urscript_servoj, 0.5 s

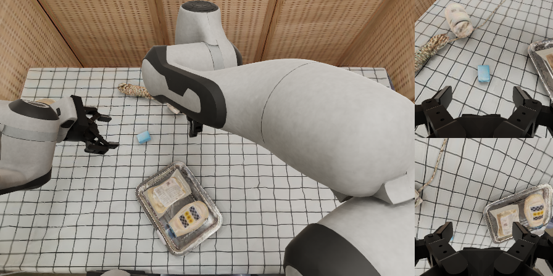R joints 20 19 10 -110 12 116 47, 469 76 190, -29 10 -95, -89 -39 23, 85. L joints 14 7 7 -144 -63 135 92, 453 311 120, 27 -55 -79, -90 -44 0, 85. Camera 152 0 874, 37 3 -93, 7 -100 0
servoj([0.3564, 0.3308, 0.1786, -1.9136, 0.2014, 2.0326, 0.8152]) # right
rq_move(1) # right
servoj([0.2403, 0.1210, 0.1187, -2.5212, -1.0943, 2.3585, 1.6017]) # left
rq_move(1) # left

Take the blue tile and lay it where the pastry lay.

halt
